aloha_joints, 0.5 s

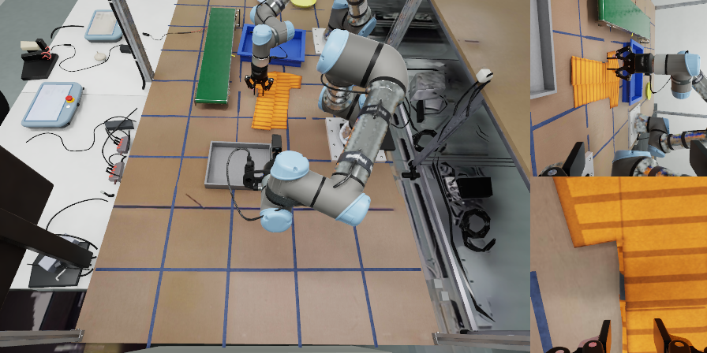R joints 127 -58 91 -124 -91 136, 454 122 51, -1 0 -100, -99 14 1, 40. L joints -27 -121 -67 -149 66 80, 407 640 311, -1 -94 -34, 0 -34 94, 88. Camera 469 1155 1027, -4 -49 -87, -100 1 4
[-0.479, -2.107, -1.161, -2.602, 1.155, 1.399, 1.00, 2.217, -1.005, 1.580, -2.162, -1.596, 2.372, 0.46]

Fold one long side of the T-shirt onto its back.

[-0.479, -2.107, -1.161, -2.602, 1.155, 1.399, 1.00, 2.213, -1.002, 1.595, -2.181, -1.595, 2.347, 0.45]
